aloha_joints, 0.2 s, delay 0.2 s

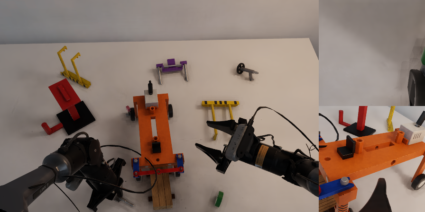R joints 4 92 -35 -67 -59 25, 342 -102 154, 53 80 -28, 85 -50 17, 60. L joints -26 99 -54 -20 54 -71, 231 134 27, -18 -23 -96, 88 -48 -5, 9. Camera 15 26 813, 54 -2 -84, -3 -100 0
[-0.445, 1.731, -0.936, -0.347, 0.936, -1.236, 0.09, 0.076, 1.609, -0.612, -1.174, -1.028, 0.428, 0.60]

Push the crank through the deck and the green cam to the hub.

[-0.388, 1.447, -0.866, -0.295, 0.960, -0.993, 0.00, 0.449, 1.435, -0.583, -0.548, -0.511, 0.233, 0.46]
